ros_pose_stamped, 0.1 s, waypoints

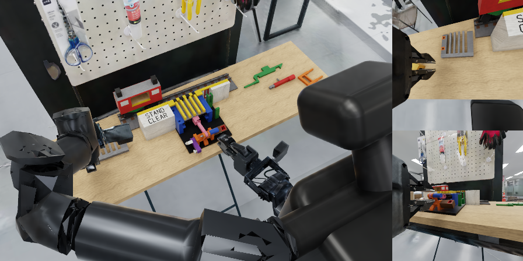R 405 -4 165, 96 26 -6, -6 0 -100, 22. L 505 393 174, 18 9 -98, -98 7 -17, 16. Camera -75 335 1080, 50 -26 -83, -45 -89 0
right_pose: {position: {x: 0.4050, y: -0.0040, z: 0.1652}, orientation: {x: -0.574, y: 0.446, z: -0.415, w: 0.547}}
right_gripper: {position: 0.0217}
left_pose: {position: {x: 0.5054, y: 0.3934, z: 0.1737}, orientation: {x: -0.680, y: 0.726, z: -0.030, w: 0.095}}
left_gripper: {position: 0.0160}

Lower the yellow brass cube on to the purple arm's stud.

right_pose: {position: {x: 0.4048, y: -0.0040, z: 0.1646}, orientation: {x: -0.574, y: 0.450, z: -0.414, w: 0.545}}
right_gripper: {position: 0.0220}
left_pose: {position: {x: 0.5124, y: 0.4551, z: 0.1674}, orientation: {x: -0.578, y: 0.808, z: 0.030, w: 0.109}}
